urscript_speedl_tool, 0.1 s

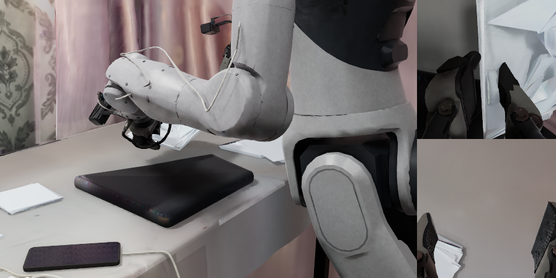R 58 286 1623, -40 91 2, 36 14 92, 88. L -130 370 1197, 7 68 73, 42 -69 60, 14. Camera 451, 0 30 96, 100 0 0

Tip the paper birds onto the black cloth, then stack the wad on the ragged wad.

speedl(in_tool([0.000, 0.000, 0.000, 0.00, 0.00, 0.00]), a=5) # right
rq_move(68) # right
speedl(in_tool([0.012, -0.059, -0.042, 0.06, 0.00, 0.01]), a=5) # left
rq_move(255) # left
